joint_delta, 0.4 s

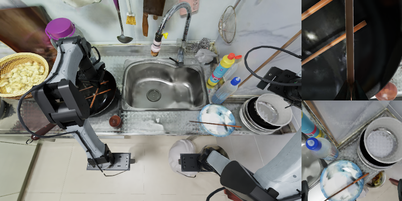R joints -37 73 100 -83 0 0, 217 -394 334, 45 -33 -83, -60 -80 0, 98. L joints 11 116 107 -86 -1 17, 357 300 130, -10 -1 -99, -10 -99 2, 6. Camera 4 8 709, 42 2 -91, 1 -100 -2

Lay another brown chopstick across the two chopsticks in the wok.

R500500500500500500501 L580507504532508433494
